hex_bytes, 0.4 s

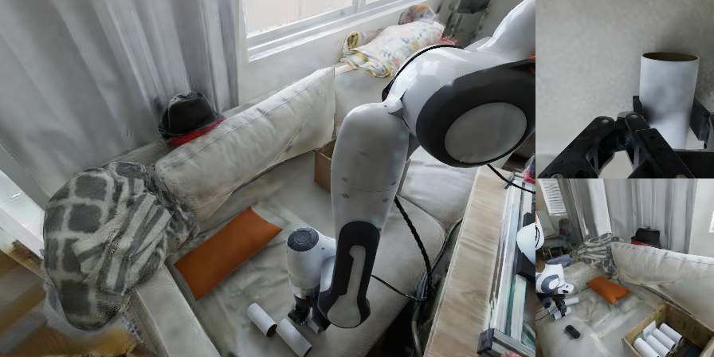R 74 834 264, 8 99 -14, -72 -4 -69, 44. Camera 1071, -4 70 71, 100 6 0

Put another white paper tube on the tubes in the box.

8176F943482C8058BEF2B
